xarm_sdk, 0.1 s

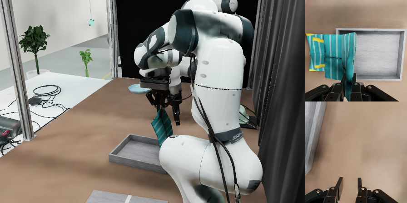R 216 -202 108, -12 -16 -98, 24 -96 13, 30. L 259 3 243, 0 0 -100, 100 -8 0, 12. Camera -39 1166 758, 26 -90 -36, -96 -27 0
right.set_servo_cartesian([215.6, -201.6, 107.7, 172.3, 8.6, 12.8])
right.set_gripper_position(286)
left.set_servo_cartesian([258.6, 3.4, 242.8, 180.0, 0.1, 85.2])
left.set_gripper_position(113)

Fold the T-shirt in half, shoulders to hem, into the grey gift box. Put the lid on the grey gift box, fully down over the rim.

right.set_servo_cartesian([211.4, -208.1, 112.5, 173.0, 9.5, 14.0])
left.set_servo_cartesian([268.5, 0.9, 236.1, 180.1, 0.1, 85.2])
left.set_gripper_position(0)
